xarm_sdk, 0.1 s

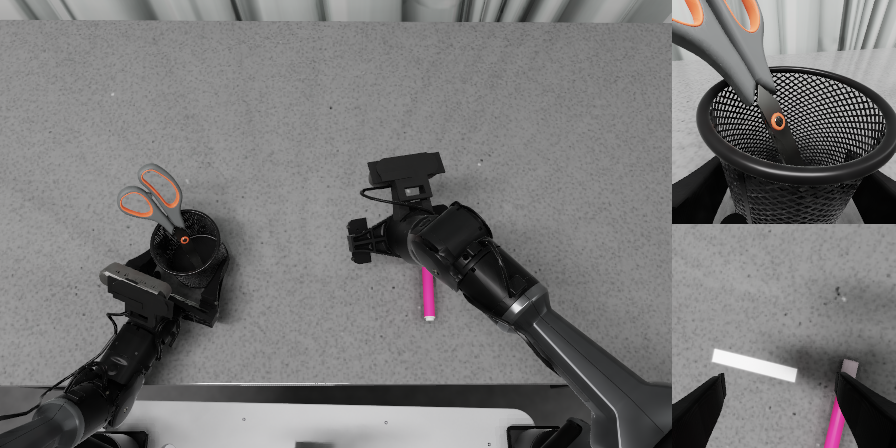R 290 -82 94, 31 22 -92, 22 -96 -16, 84. L 269 190 45, 89 -37 -25, -38 -92 0, 84. Camera 53 -1 835, 32 -1 -95, -1 -100 1
right.set_servo_cartesian([290.0, -82.3, 93.5, -170.4, -20.3, 9.8])
right.set_gripper_position(715)
left.set_servo_cartesian([269.4, 190.0, 44.6, 179.2, -75.4, -21.6])
left.set_gripper_position(713)

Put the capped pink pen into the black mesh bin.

right.set_servo_cartesian([280.6, -148.1, 55.7, -178.9, -7.7, 1.4])
right.set_gripper_position(709)
left.set_servo_cartesian([269.3, 189.9, 44.6, 179.3, -75.5, -21.8])
left.set_gripper_position(359)
